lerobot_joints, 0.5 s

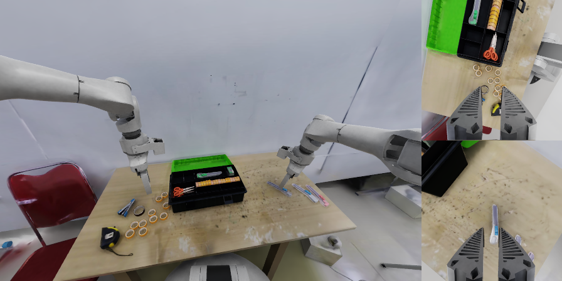R joints 0 -48 -82 -63 27 -53 53, 469 -358 63, 14 11 -98, 71 -70 2, 42. L joints -47 52 130 -104 -54 60 -44, 348 288 187, 0 0 -100, -91 -41 0, 57. Base. Camera -120 26 672, 87 0 -50, -1 -100 -1
{"right_j1.pos": -0.3, "right_j2.pos": -47.9, "right_j3.pos": -81.7, "right_j4.pos": -63.2, "right_j5.pos": 26.5, "right_j6.pos": -52.6, "right_j7.pos": 52.6, "right_grip.pos": 35, "left_j1.pos": -46.9, "left_j2.pos": 52.3, "left_j3.pos": 129.7, "left_j4.pos": -104.1, "left_j5.pos": -53.9, "left_j6.pos": 60.3, "left_j7.pos": -44.2, "left_grip.pos": 47, "forward.pos": 0.0, "left.pos": 0.0, "turn_left.pos": 0.0}

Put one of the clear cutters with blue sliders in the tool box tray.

{"right_j1.pos": -0.7, "right_j2.pos": -46.1, "right_j3.pos": -81.9, "right_j4.pos": -56.0, "right_j5.pos": 26.5, "right_j6.pos": -49.5, "right_j7.pos": 54.6, "right_grip.pos": 37, "left_j1.pos": -46.9, "left_j2.pos": 52.3, "left_j3.pos": 129.7, "left_j4.pos": -104.1, "left_j5.pos": -53.9, "left_j6.pos": 60.3, "left_j7.pos": -44.2, "left_grip.pos": 49, "forward.pos": 0.0, "left.pos": 0.0, "turn_left.pos": 0.0}
